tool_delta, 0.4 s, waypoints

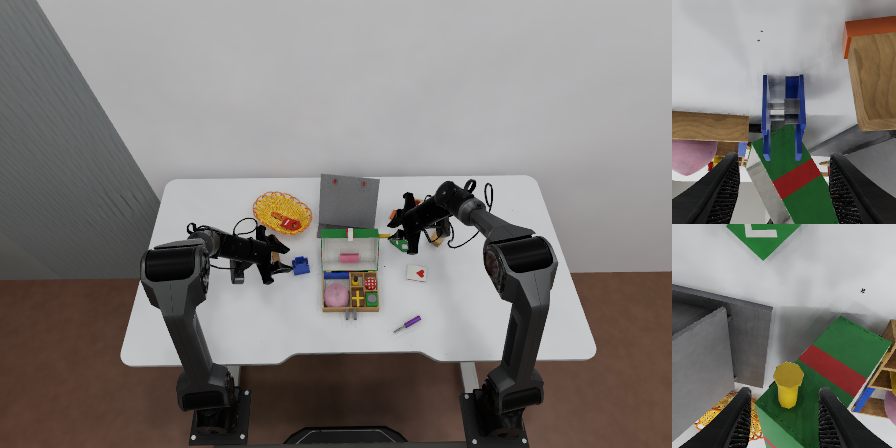R 150 912 563, -50 85 15, 0 17 -98, 31. L -132 953 503, 68 72 16, -21 -1 98, 50. Camera 1027, 0 84 54, 100 0 0

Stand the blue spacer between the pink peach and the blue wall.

R500500500500500500499 L496498500501498499501
